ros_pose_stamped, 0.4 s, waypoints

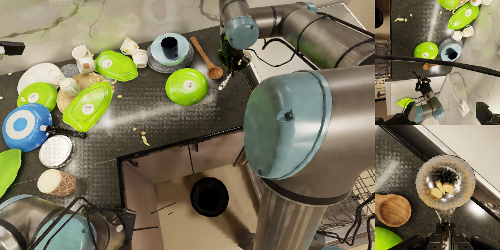R 614 -86 99, -11 -13 -99, -53 -83 17, 12. L 320 302 560, 61 -39 -69, 76 55 36, 88. Camera 77 -10 771, 41 10 -91, 11 -99 -6
right_pose: {position: {x: 0.6139, y: -0.0861, z: 0.0985}, orientation: {x: 0.956, y: -0.279, z: -0.033, w: 0.079}}
right_gripper: {position: 0.0121}
left_pose: {position: {x: 0.3205, y: 0.3023, z: 0.5597}, orientation: {x: 0.477, y: 0.786, z: -0.012, w: 0.394}}
left_gripper: {position: 0.0876}

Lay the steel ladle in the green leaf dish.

right_pose: {position: {x: 0.7142, y: -0.2676, z: 0.0794}, orientation: {x: 0.955, y: -0.292, z: -0.032, w: 0.038}}
right_gripper: {position: 0.0002}
left_pose: {position: {x: 0.3205, y: 0.3023, z: 0.5596}, orientation: {x: 0.477, y: 0.786, z: -0.012, w: 0.394}}
